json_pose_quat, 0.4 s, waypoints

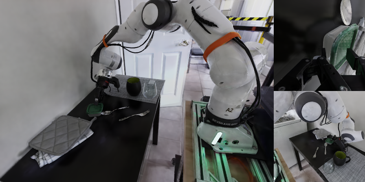R 631 -51 34, -3 78 -63, -26 60 76, 43. Camera 182 496 534, 28 -80 -53, -95 -30 -4
{"arm": {"position": [0.631, -0.051, 0.034], "rotation": [0.044, -0.126, 0.893, 0.429], "gripper": 0.043}}

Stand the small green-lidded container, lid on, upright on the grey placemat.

{"arm": {"position": [0.634, -0.051, 0.027], "rotation": [0.053, -0.127, 0.897, 0.420], "gripper": 0.002}}
